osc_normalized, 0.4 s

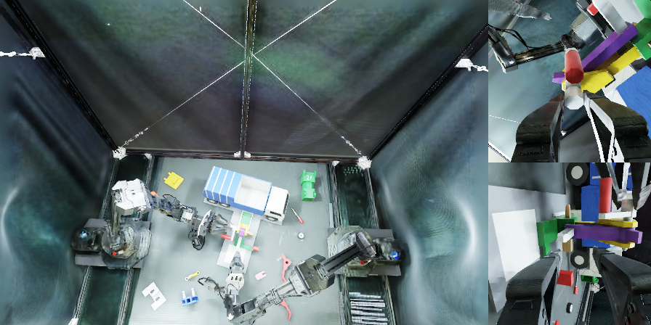R -46 7 81, 95 2 -31, 31 -9 95, 32. L 54 35 135, -25 -97 -1, 66 -16 -74, 20. Camera -218 11 1257, 44 -2 -90, 3 -100 3

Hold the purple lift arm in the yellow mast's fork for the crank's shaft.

[-0.003, 0.000, 0.002, 0.000, 0.000, 0.000, -0.02, 0.002, 0.002, 0.005, 0.000, 0.000, 0.000, 1.00]
